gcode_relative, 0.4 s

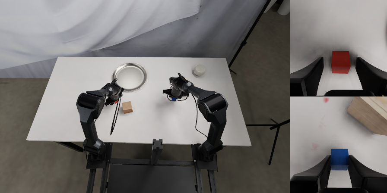R 347 -156 61, 12 -4 -99, -15 -99 2, 28. L 349 258 18, 17 21 -96, 75 -66 -1, 55. Camera -151 15 994, 47 2 -88, 1 -100 -2

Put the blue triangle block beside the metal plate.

T1 G91 G1 X8.2 Y62.7 Z-5.4 A0.6 B0.7 C28.5 S11.8
T2 G91 G1 X0.0 Y0.0 Z0.0 A0.0 B0.0 C0.0 S53.8
